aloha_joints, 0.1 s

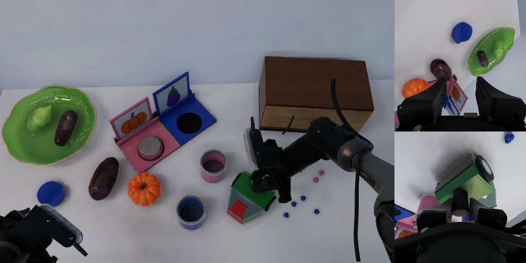R joints 11 108 -62 40 55 -111, 308 -122 74, -6 50 -86, -99 -12 0, 24. L joints 6 37 -28 2 45 48, 192 320 193, 64 12 -76, 51 68 53, 38. Camera 3 2 855, 49 1 -87, -1 -100 -2
[0.113, 0.650, -0.483, 0.037, 0.783, 0.832, 0.38, 0.196, 1.889, -1.090, 0.697, 0.952, -1.934, 0.24]

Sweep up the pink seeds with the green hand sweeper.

[0.113, 0.650, -0.483, 0.037, 0.783, 0.832, 0.38, 0.198, 1.882, -1.094, 0.685, 0.953, -1.926, 0.09]
